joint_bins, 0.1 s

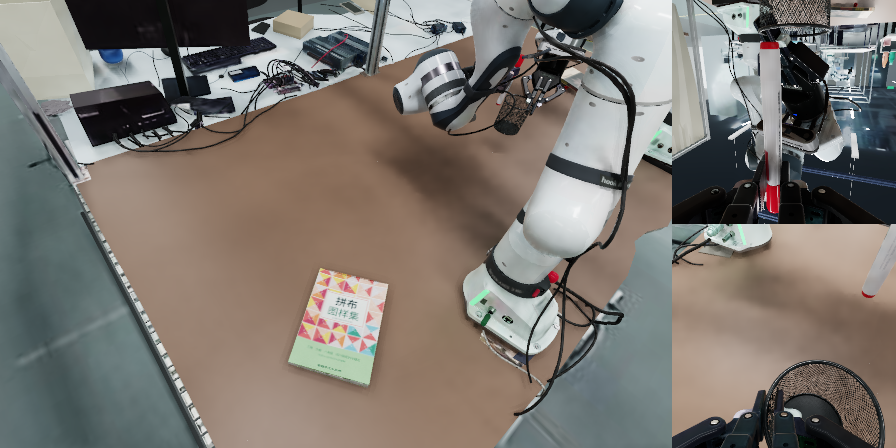R joints 30 11 24 -128 60 147 -106, 296 14 198, -23 60 -76, 94 35 0, 9. L joints 11 11 -27 -139 -89 87 -32, 350 141 331, -30 -95 12, 95 -30 -1, 14. Camera -54 1148 773, 46 -46 -76, -64 -77 8

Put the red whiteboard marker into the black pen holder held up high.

128 128 128 128 128 128 128 1 124 131 125 129 121 131 131 0
